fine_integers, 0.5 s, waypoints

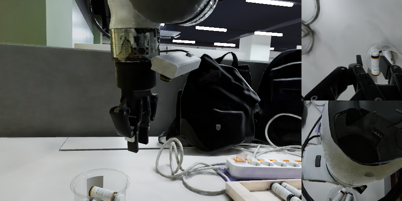R 436 319 160, 15 -9 -98, -76 62 -17, 35. Camera 36 378 292, 97 -20 -11, -19 -98 5
43640,31913,16002,-13030,27459,-2231,3466

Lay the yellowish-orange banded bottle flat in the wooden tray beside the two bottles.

45858,40482,10830,-14241,26755,-2742,3442
